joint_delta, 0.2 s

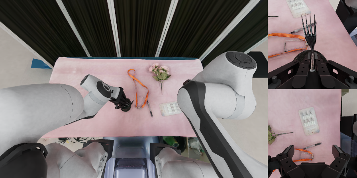R joints -1 -41 1 -154 0 113 45, 329 -254 310, -1 0 -100, -100 2 1, 85. L joints -25 -2 11 -156 -63 135 95, 334 59 117, -13 -62 -78, -98 19 1, 6. Camera 144 4 849, 39 1 -92, 6 -100 1

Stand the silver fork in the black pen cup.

L497507497502492518506497
